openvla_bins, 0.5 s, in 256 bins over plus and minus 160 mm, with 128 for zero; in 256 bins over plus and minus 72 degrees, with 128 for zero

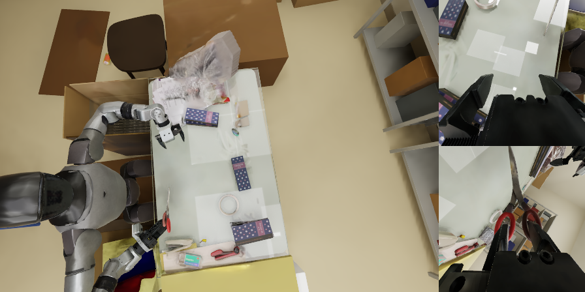R -219 309 747, 64 -58 50, -11 -71 -70, 31. L -204 -12 841, 22 73 64, -93 36 -9, 81. Camera 933, 0 -19 -98

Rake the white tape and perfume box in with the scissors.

149 123 97 131 129 136 0 128 128 128 128 128 128 255
